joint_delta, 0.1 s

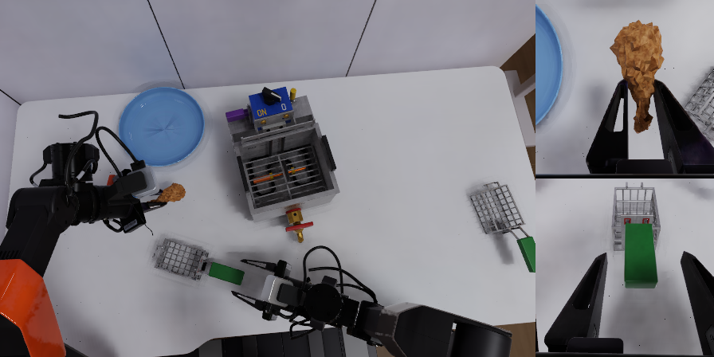R joints 64 111 -25 -72 2 -3, 185 69 94, 38 89 -26, 92 -39 0, 55. L joints -4 108 -83 47 -36 68, 350 213 110, 17 -59 -79, -97 -25 -3, 19. Camera 168 20 837, 27 -3 -96, -10 -100 0

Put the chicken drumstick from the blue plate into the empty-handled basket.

R500500500500500500501 L498513490631483697481
